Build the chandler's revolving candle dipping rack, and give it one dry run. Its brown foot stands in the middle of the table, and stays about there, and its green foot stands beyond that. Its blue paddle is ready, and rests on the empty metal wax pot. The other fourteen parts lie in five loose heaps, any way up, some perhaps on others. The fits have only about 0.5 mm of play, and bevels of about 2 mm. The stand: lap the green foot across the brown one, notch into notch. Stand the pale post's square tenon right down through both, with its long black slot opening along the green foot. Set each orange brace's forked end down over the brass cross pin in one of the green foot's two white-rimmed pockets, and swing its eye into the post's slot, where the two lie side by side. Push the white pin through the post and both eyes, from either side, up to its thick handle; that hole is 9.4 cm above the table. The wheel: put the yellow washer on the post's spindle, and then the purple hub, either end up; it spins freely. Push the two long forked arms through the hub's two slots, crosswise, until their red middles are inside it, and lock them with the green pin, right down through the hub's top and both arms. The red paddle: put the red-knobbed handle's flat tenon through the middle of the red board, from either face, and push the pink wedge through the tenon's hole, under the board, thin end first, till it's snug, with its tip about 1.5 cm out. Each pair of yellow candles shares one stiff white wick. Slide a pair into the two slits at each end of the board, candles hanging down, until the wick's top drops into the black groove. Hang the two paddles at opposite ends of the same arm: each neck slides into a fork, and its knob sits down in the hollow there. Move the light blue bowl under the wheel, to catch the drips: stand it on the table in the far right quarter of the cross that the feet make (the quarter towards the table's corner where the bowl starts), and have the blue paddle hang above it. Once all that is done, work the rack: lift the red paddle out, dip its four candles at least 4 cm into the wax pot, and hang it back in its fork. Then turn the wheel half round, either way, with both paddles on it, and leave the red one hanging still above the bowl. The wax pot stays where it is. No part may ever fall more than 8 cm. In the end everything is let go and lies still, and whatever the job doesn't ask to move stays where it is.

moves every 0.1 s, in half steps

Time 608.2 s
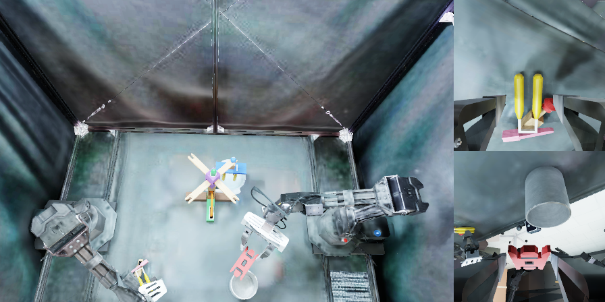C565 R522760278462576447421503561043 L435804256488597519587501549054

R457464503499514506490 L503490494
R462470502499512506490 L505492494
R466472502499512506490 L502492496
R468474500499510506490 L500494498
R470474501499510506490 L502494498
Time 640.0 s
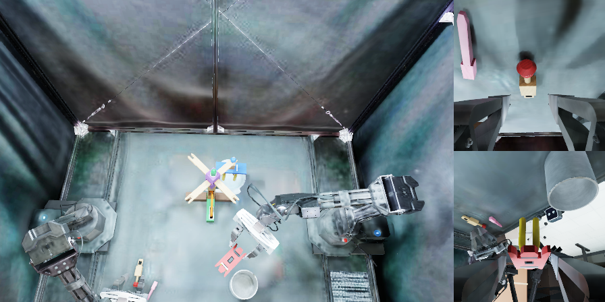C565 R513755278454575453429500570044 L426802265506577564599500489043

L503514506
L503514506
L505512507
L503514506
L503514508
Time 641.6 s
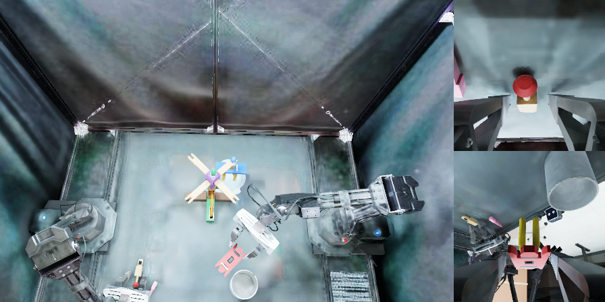C565 R513755278454575453429500570044 L426809268507577564599500489043

hold
hold
hold
L500500498500500498460
L500500498500500500460
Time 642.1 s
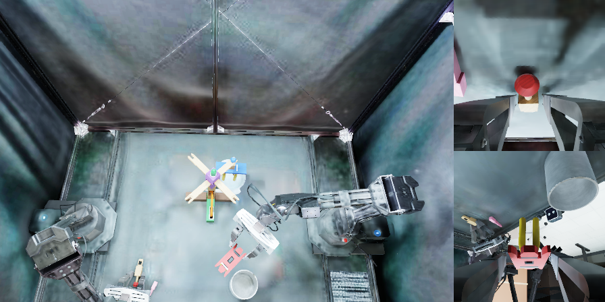C565 R513755278454575453429500570044 L426809268507577564599500490025

L498500500500500500471
L498500498500500500480
L498500500500500500480
L500500498500500500480
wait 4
L500486500
L500474498
L508450497494498497490
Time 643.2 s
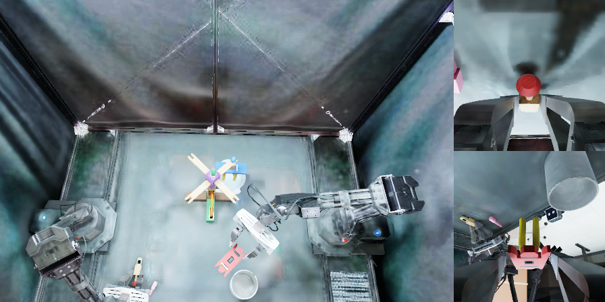C565 R513755278454575453429500570044 L426807269506576565600501490021

L515432494489498495490
L533420494477492491490
L551416496467486488490
L566414499461482486490
L574414500458482483490
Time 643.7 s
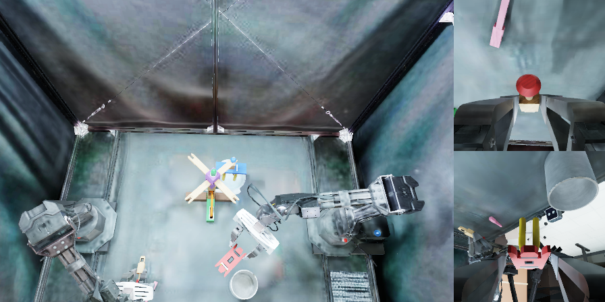C565 R513755278454575453429500570044 L433792269505586551600494499021

L581414499456482481490
L585414499456480481490
L589412500456480481490
L591412498456482481490
L593410500454482479490
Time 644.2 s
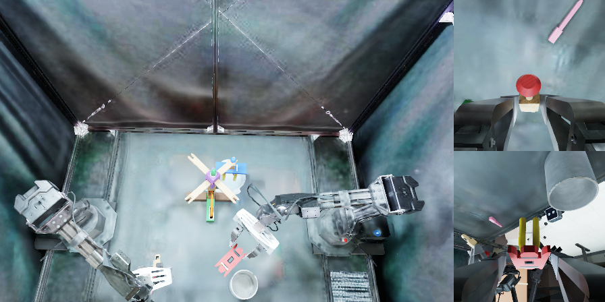C565 R513755278454575453429500570044 L450777270509597524598487517021

L595408501456480479490
L598406503456480479490
L599408501456482479490
L598406503456482477490
L598406503456480477490
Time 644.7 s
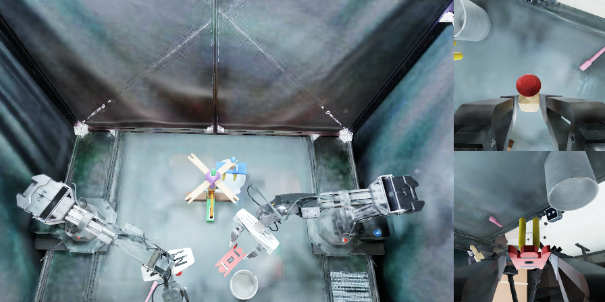C565 R513755278454575453429500570044 L470760271519598496592484537021

L596412503456480479490
L598418503458482479490
L596424503458482479490
L594424502458482479490
L590428502458482479490
